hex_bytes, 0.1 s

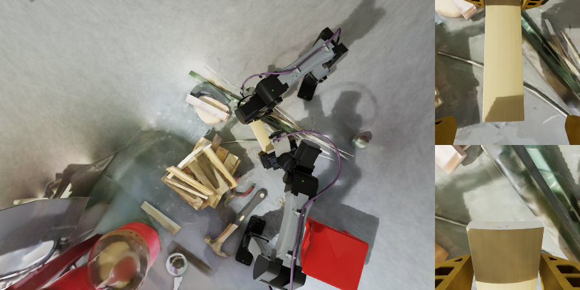R 144 858 258, -5 100 -1, 91 5 41, 47. L 212 808 119, -21 80 56, 91 -5 41, 83. Camera 1007, 0 99 16, 100 0 0

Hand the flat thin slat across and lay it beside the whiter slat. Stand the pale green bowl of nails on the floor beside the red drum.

800800800800800800F638008068127FA7F97FF1A2
